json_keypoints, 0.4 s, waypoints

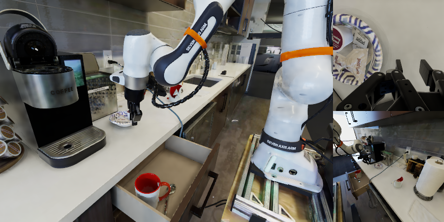R 510 226 275, 21 -13 -97, -83 50 -24, 34. Camera 72 659 590, 49 -77 -40, -83 -56 6
{"arm": {"points": [485.1, 241.2, 391.3, 532.4, 212.7, 281.5, 487.8, 239.5, 268.4]}}

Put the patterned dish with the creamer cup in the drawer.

{"arm": {"points": [529.9, 218.7, 379.5, 581.4, 190.9, 271.4, 535.5, 215.1, 256.7]}}
